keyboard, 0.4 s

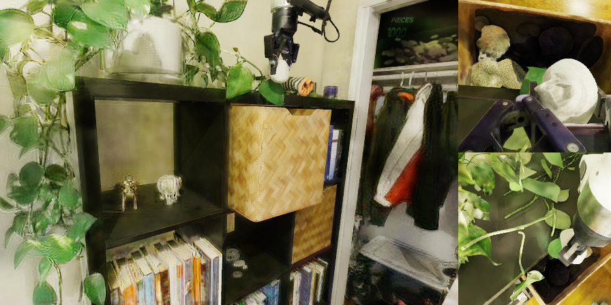R 152 -111 750, -2 100 2, -76 0 -65, 56. Camera 319, 1 18 98, 100 -3 0

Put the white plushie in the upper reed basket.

> a2 f47 s8 e3 x39
